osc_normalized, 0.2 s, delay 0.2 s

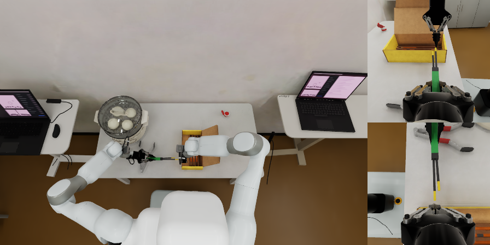R 409 18 98, -1 25 -97, 100 3 0, 0. L 409 187 104, 3 -79 -61, -100 -3 0, 18. Camera 58 -16 1413, 43 1 -90, 3 -100 0

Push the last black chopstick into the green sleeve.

[0.000, 0.000, 0.000, 0.000, 0.000, 0.000, 1.00, 0.000, 0.000, 0.000, 0.000, 0.000, 0.000, 1.00]
